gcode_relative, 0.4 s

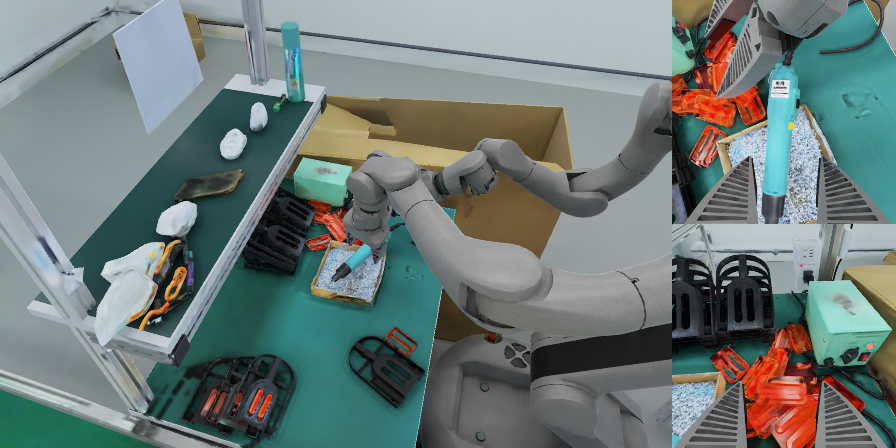R 602 -183 88, 76 -9 -64, -11 -99 1, 77. L 567 -30 101, 8 -28 -96, -92 36 -18, 67. Camera 426 727 983, 19 -67 -72, -96 -27 0

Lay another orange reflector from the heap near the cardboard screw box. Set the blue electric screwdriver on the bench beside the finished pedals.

T1 G91 G1 X6.6 Y-0.2 Z-4.8 A-0.1 B0.6 C-1.0 S77.8
T2 G91 G1 X2.9 Y-7.2 Z-1.2 A1.1 B-0.1 C-2.4 S67.7
